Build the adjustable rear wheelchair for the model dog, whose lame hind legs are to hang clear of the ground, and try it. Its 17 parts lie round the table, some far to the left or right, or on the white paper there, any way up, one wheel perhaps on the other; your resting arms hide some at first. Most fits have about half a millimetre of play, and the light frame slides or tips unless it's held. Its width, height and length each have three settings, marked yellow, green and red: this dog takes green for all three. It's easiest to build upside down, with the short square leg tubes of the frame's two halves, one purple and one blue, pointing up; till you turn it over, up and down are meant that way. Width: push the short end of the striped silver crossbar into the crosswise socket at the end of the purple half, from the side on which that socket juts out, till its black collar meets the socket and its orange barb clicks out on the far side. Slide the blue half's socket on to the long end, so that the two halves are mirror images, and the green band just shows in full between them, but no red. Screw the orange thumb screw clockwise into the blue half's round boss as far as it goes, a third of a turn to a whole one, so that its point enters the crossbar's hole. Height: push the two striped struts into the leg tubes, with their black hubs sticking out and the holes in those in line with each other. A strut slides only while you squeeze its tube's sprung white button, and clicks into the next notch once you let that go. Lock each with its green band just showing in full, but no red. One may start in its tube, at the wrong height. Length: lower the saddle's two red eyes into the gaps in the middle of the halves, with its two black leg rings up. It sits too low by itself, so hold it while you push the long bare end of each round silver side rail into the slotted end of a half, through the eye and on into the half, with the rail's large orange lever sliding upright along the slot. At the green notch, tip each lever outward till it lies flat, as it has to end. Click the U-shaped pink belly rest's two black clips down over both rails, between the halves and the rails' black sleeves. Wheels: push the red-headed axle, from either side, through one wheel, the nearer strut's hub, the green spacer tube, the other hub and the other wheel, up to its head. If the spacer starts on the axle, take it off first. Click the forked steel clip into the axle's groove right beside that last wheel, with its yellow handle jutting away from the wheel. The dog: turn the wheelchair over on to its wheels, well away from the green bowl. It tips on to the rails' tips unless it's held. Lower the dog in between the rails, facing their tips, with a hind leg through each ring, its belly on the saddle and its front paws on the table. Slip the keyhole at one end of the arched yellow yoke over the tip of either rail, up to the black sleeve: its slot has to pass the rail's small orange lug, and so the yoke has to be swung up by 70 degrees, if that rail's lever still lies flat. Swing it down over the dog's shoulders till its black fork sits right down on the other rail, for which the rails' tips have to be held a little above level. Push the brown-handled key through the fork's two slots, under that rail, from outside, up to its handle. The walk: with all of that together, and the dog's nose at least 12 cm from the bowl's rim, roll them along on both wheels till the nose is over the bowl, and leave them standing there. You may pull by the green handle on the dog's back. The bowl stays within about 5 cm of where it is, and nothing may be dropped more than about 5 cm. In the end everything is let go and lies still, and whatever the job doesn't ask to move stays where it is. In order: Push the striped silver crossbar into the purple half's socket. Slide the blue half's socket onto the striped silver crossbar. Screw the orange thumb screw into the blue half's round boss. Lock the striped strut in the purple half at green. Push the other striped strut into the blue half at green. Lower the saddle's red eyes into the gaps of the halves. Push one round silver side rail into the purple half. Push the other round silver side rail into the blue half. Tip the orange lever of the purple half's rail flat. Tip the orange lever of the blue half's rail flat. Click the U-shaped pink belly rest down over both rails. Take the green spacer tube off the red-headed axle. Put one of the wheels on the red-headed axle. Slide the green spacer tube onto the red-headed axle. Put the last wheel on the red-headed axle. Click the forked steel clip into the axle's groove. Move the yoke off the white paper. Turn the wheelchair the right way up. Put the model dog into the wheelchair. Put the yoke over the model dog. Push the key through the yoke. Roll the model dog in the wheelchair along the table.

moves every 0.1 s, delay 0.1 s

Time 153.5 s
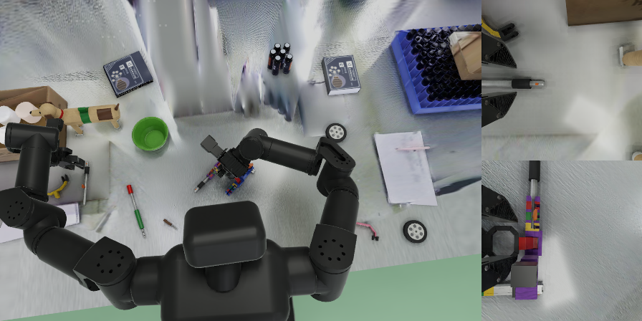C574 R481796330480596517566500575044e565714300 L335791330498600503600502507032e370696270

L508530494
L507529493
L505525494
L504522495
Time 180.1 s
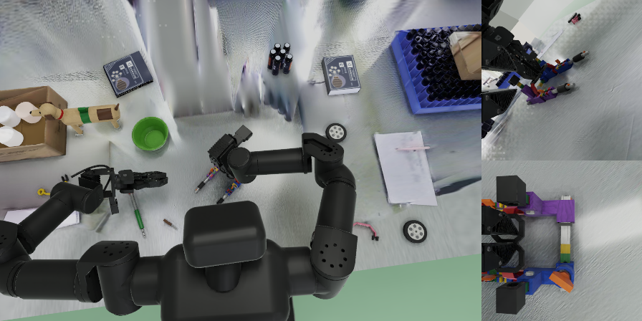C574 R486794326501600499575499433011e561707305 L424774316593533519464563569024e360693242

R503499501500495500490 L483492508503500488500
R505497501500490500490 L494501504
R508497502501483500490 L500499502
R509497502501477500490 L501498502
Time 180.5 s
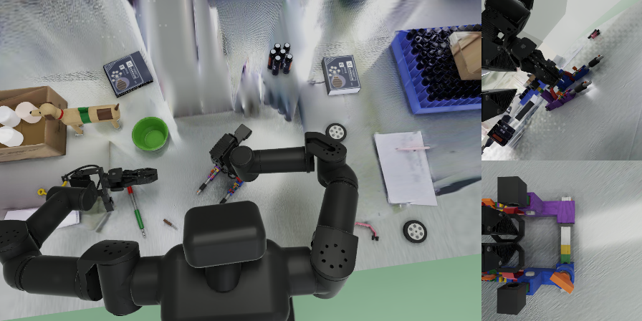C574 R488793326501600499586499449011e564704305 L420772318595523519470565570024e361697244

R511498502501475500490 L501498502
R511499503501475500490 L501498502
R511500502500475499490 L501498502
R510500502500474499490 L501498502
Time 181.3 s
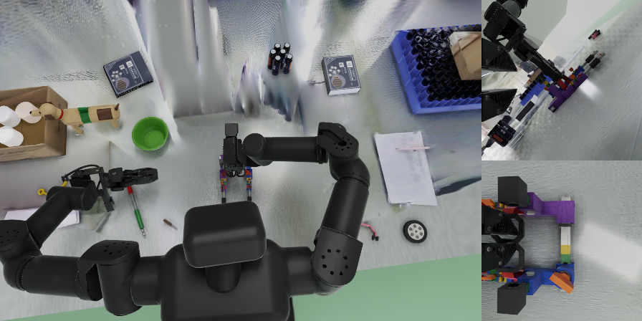C574 R493794325501600500600499504011e568697307 L420772318596522519471565571024e361698244

R500500501500500500510
hold
hold
hold
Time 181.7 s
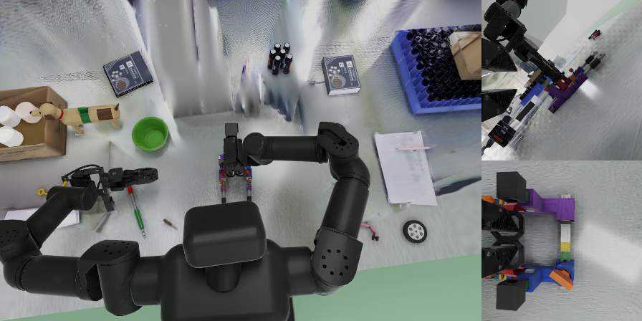C574 R493794326501600500600499504020e568696307 L420772318596522519471564571024e361698244

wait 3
R499489500
R499478500
R499466502
R500460503
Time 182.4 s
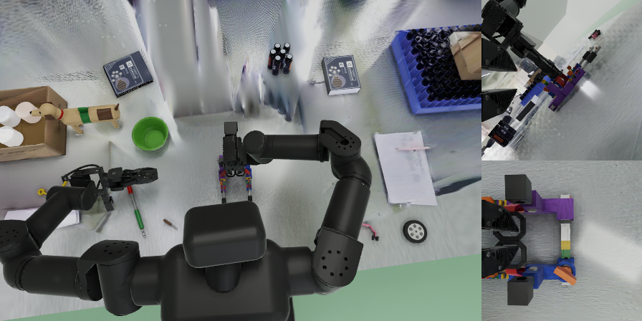C574 R493786325501600499600499505021e569694307 L420772318596522519471564571024e361697244

R495481482509499501479
R489502462518498500479
R490531456515497500487
R491549470513498501500
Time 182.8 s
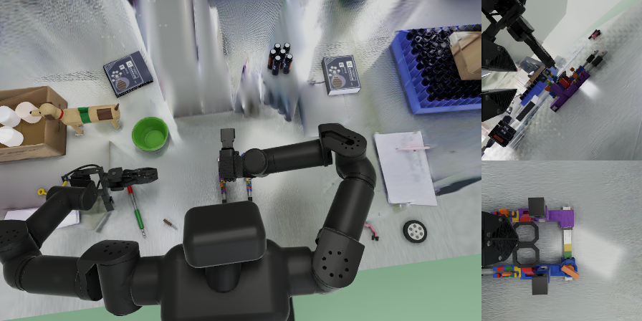C574 R489785318499598521600499505000e570695306 L420772318596522519471564571024e361697244

R499536484506500499500
R501515486
hold
hold
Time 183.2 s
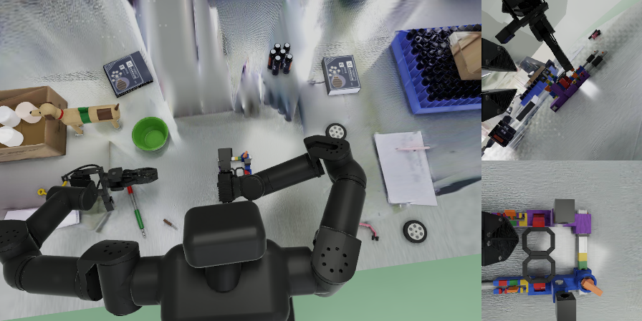C574 R489793314500597526600498506000e567702305 L420772318596522519471564571024e361697244

hold
R499506501500499501500
R496512504500498502500
R490510502
R485505499
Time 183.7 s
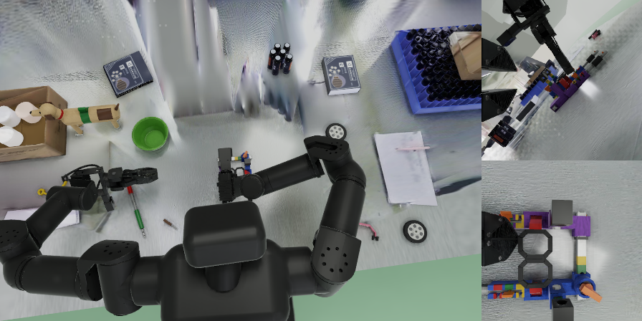C574 R487796315498596526600500507000e565703305 L420772318596522519471564571024e361697244

R480503498
R481503499e479499505
R481502499e479499505
R481501500
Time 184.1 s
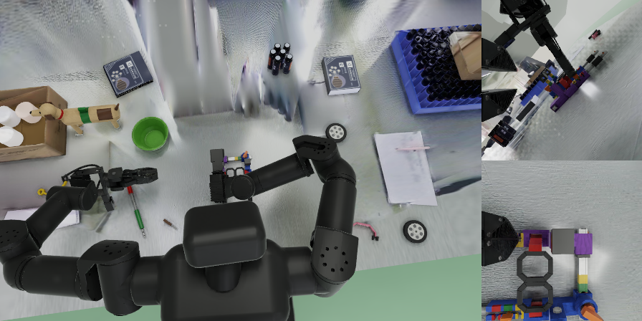C574 R479797314498597526600500507000e558704306 L420772318596522519471564571024e361697244

R481502501
R481502499
R489501499
R496501499
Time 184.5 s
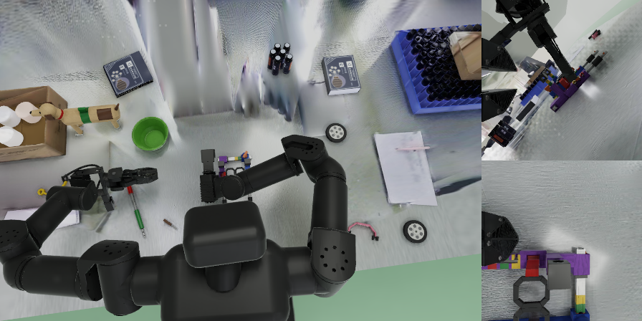C574 R472798314498596526600500508000e551705307 L420772318596522519471564571024e361697244

R500503500
R500505499
R500506499
R500507499
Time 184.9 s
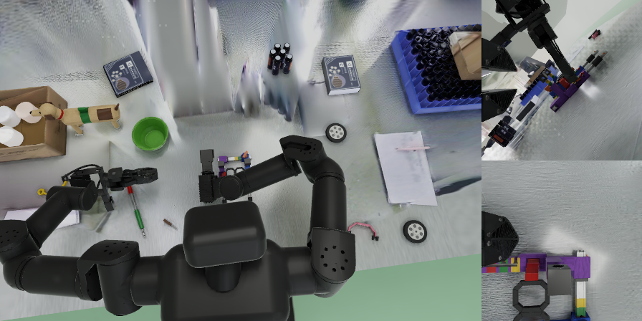C574 R472799315498597526600500507000e551706307 L420772318596522519471564571024e361697244

R500507500
R500507499
R500504499
R500502499
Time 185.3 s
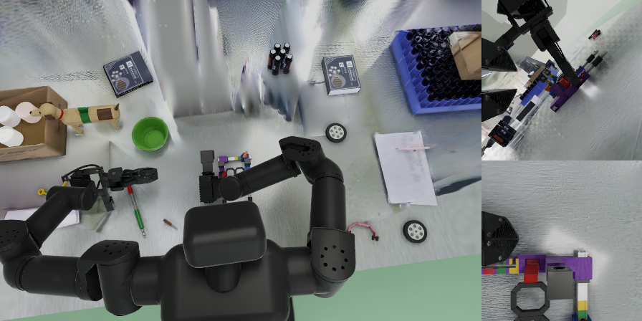C574 R472801315498597526600500507000e550706307 L420772318596522519471564571024e361697244

R500487497
R500472494
R513464498
R527465502
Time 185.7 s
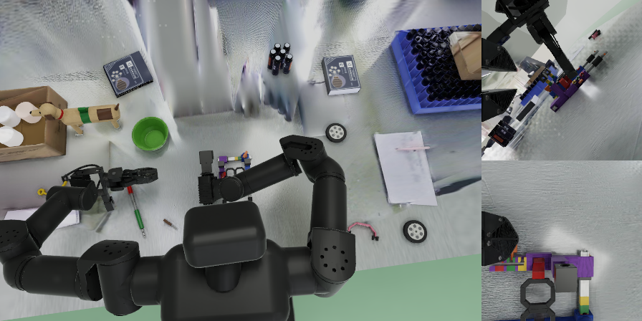C574 R475791312498597526600500508000e556703307 L420772318596522519471564571024e361697244

R537479503
R536491502
R533499500e528484497
R526499500e520484498
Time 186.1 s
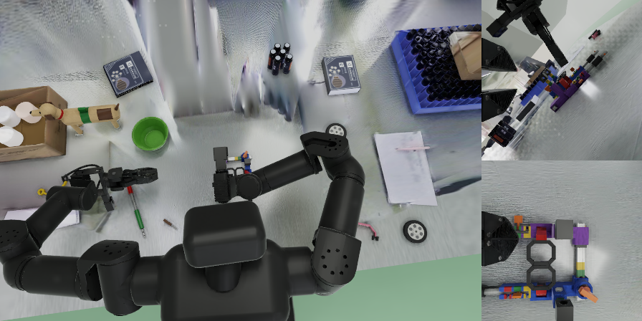C574 R487788313498597526600501507000e566698307 L420772318596522519471564571024e361697244

R520503501
R515508501
R512509500
R510508499
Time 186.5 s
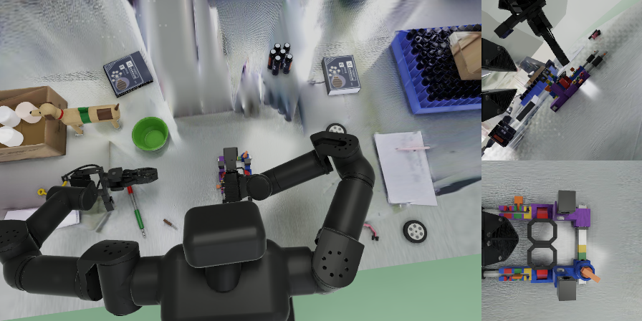C574 R494790313498596526600500507000e571695306 L420772318596522519471564571024e361697244

R508507499
R507506499e501494501
R507506499e501493502
R506504501
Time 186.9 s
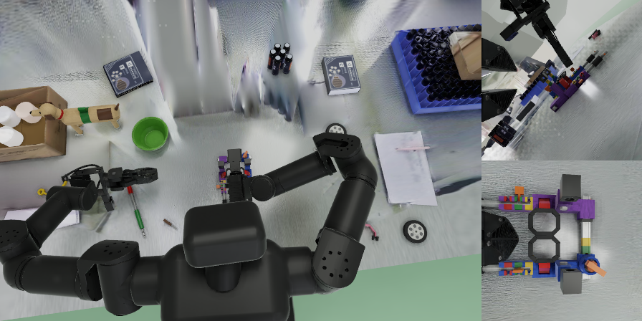C574 R496792313498597526600500507000e573695305 L420772318596522519471564571024e361697244

R505504500
R504503501
R503501501
R502500501
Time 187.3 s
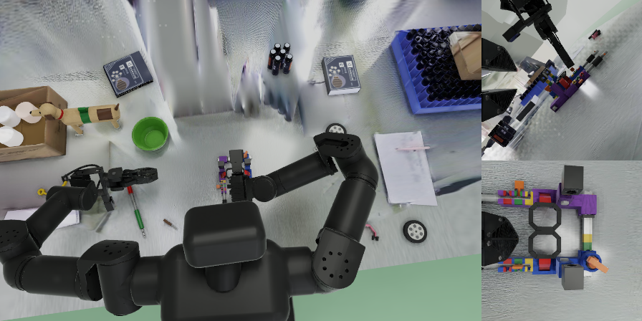C574 R497794313498597526600500507000e573694305 L420772318596522519471564571024e361697244

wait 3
R501506506
R501511511
R509509509
R515505503
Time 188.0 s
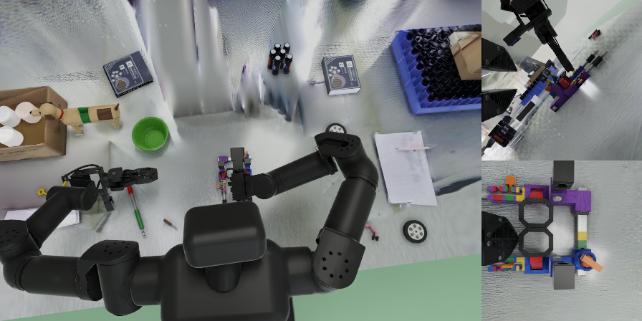C574 R500797316498597526600500507000e575694304 L420772318596522519471564571024e361697244

R520503502
R520502503
R520502503
R520501503
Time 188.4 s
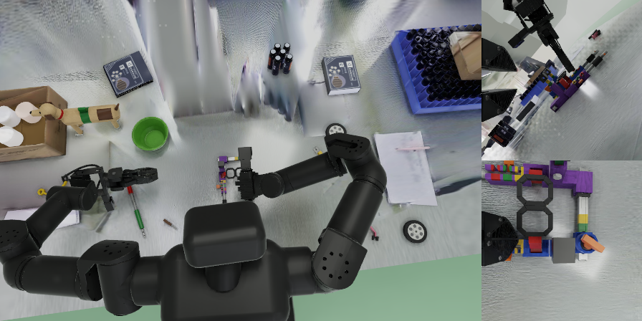C574 R506798317498597526600500507000e580692302 L420772318596522519471564571024e361697244

R520501503
R519501503e518499489
R512500503e512502492
R504500500
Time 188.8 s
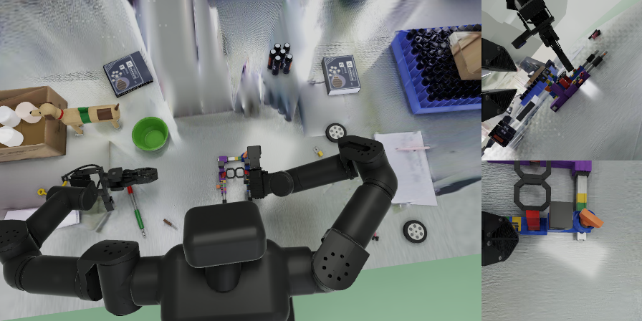C574 R513798318498597526600500507000e585691299 L420772318596522519471564571024e361697244

R500503500
R500505500
R500506500
R499506499
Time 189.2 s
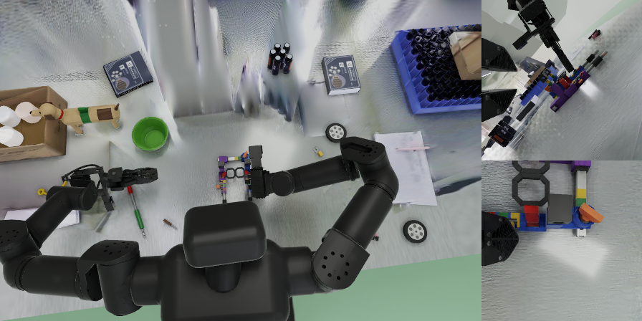C574 R514799318498596526600500507000e586692299 L420772318596522519471564571024e361697244

R499507499
R499507499
R500504499
R499502499
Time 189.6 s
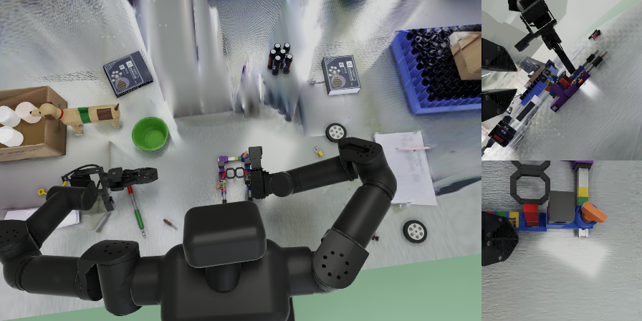C574 R514801318498596526600500507000e586693299 L420772318596522519471564571024e361697244

R500487496
R500472494
R499478498
R499491502
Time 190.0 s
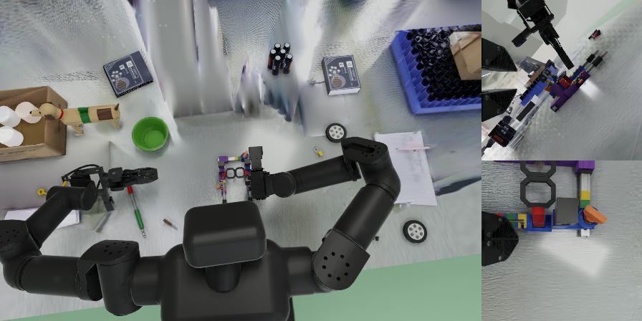C574 R513795317498597526600500507000e588691298 L420772318596522519471564571024e361697244

hold
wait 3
R518499489499501500500
R537498479498503500500
R550499471497505500537
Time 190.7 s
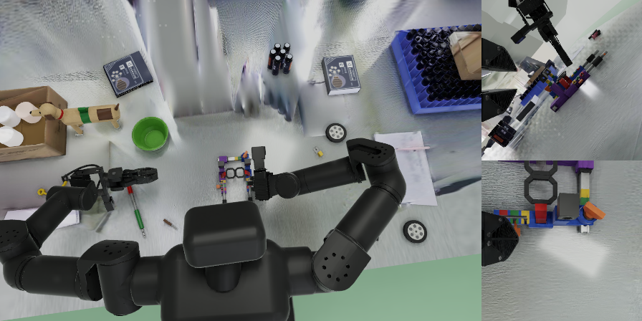C574 R521794313499597525600500506000e595689292 L420772318596522519471564571024e361697244

R553498470498505501537
R557498466497505501530e549494434
R560498465497506500512e545493422
R561498464497507500500
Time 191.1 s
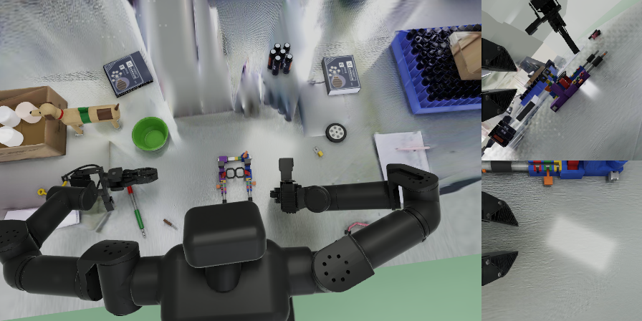C574 R544793300499597522600501500036e612685267 L420772318596522519471564571024e361697244

R561498463497507500500
R561497465498507500500
R561497466498507500500
R562497468498507500500
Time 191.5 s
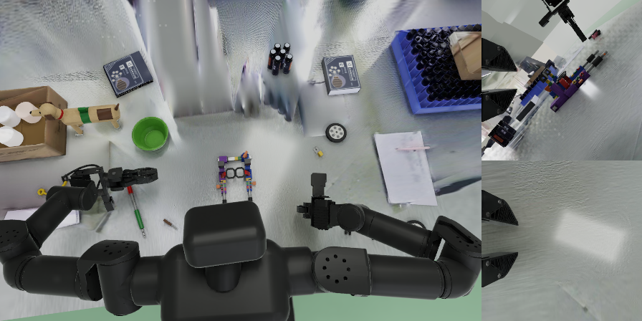C574 R568792285500598518600501492036e619679232 L420772318596522519471564571024e361697244

R564497468498508499500e487472438
R562497468498507499500e486469455
R560498466497506498500
R555498469497506498500
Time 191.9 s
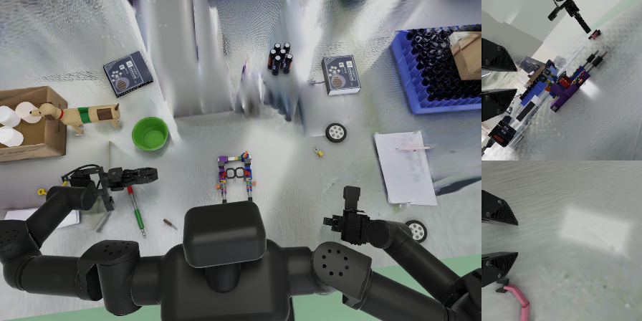C574 R591791272501599515599501484036e614670209 L420772318596522519471564571024e361697244

R549498472497505499500
R529498484498503499500
R511499495
hold
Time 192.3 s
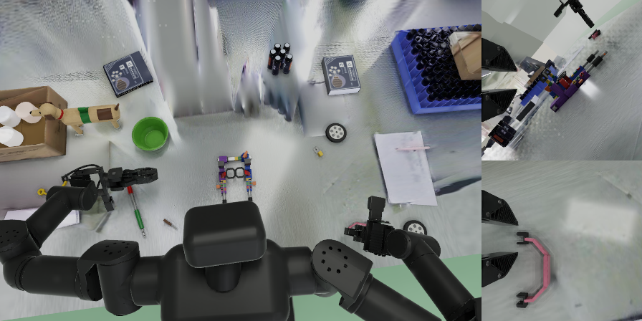C574 R604790265503599513598500479036e611666202 L420772318596522519471564571024e361697244

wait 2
R498511500502499499500
R496522501504499498500
R493527499503499499500
R494525500502500499500
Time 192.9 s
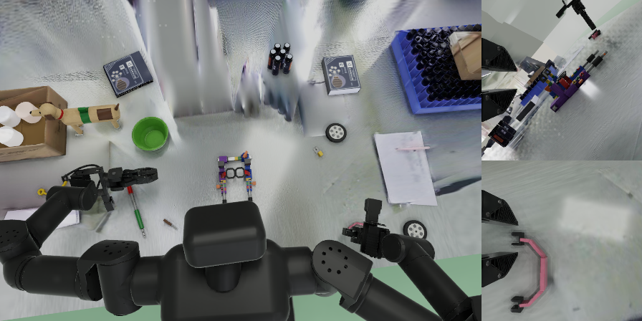C574 R603797266505598517598498481036e612669204 L420772318596522519471564571024e361697244

R497521502
R499519503
R501512503
R500507502
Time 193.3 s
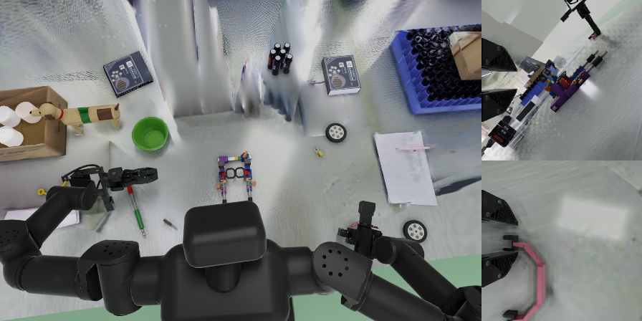C574 R602804266505598517598498480036e614673207 L420772318596522519471564571024e361697244

R501503502501499499464
R501501501501499499464
R502500501500500499474e502498504
R504500500500500499480e502498504
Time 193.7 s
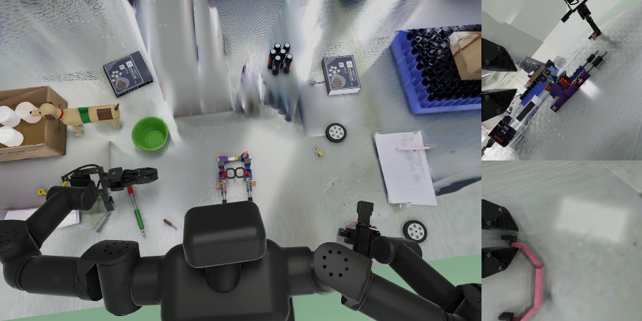C574 R601805266505598518598498480021e614673208 L420772318596522519471564571024e361697244

R503500500500500499480
R502500500500500500480
hold
hold
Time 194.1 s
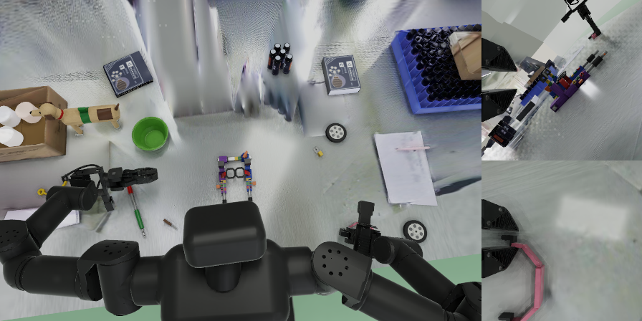C574 R602804267506598518598498480021e614672208 L420772318596522519471564571024e361697244

R500490499
R500480499
R500470500
R500465500
